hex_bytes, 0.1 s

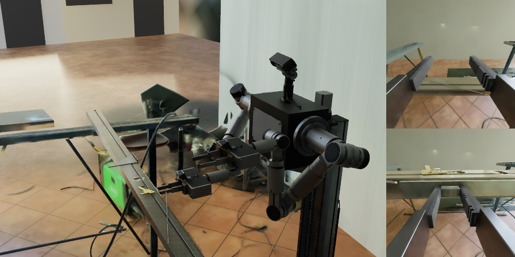R -123 772 1455, -92 5 -38, -38 1 92, 25. L 22 592 1312, -92 7 -38, -38 1 93, 54. Base. Head -8 36. Camera 1840, 0 34 94, 100 0 0

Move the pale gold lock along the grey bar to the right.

7FF7F17FF800800800FFF80080080080080080069C800800800800800
